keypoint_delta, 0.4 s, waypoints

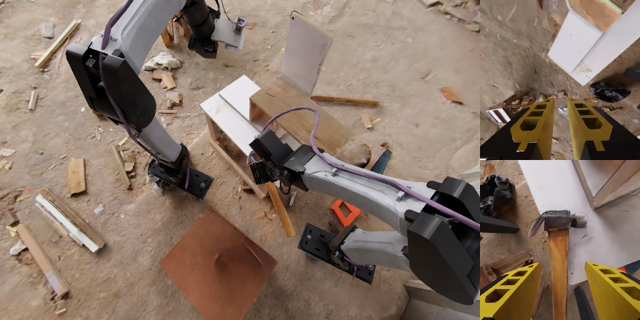R 71 643 243, -13 92 36, 94 0 34, 62. L -85 457 533, 15 94 30, -19 32 -93, 18. Camera 692, -2 92 39, 100 3 0

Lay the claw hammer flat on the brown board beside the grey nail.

R496511501505500502496500500 L500500500499501496501498504
